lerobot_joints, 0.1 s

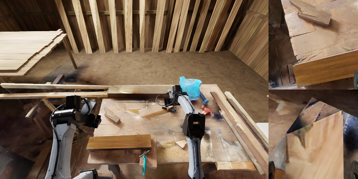R joints 2 145 131 -51 -4 -8, 588 -244 60, 41 8 -91, 19 -98 0, 88. L joints 12 71 85 -76 11 21, 269 303 289, 50 -9 -86, -21 -98 -1, 98. Camera -81 28 899, 70 5 -71, 6 -100 -1
{"right_j1.pos": 2.5, "right_j2.pos": 145.3, "right_j3.pos": 131.1, "right_j4.pos": -51.5, "right_j5.pos": -4.1, "right_j6.pos": -7.9, "right_grip.pos": 90, "left_j1.pos": 12.3, "left_j2.pos": 71.0, "left_j3.pos": 85.2, "left_j4.pos": -76.1, "left_j5.pos": 11.3, "left_j6.pos": 21.3, "left_grip.pos": 100}

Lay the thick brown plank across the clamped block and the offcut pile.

{"right_j1.pos": 3.3, "right_j2.pos": 130.2, "right_j3.pos": 117.4, "right_j4.pos": -50.0, "right_j5.pos": -4.2, "right_j6.pos": -8.7, "right_grip.pos": 83, "left_j1.pos": 11.2, "left_j2.pos": 66.6, "left_j3.pos": 72.1, "left_j4.pos": -71.0, "left_j5.pos": 25.7, "left_j6.pos": 43.6, "left_grip.pos": 100}
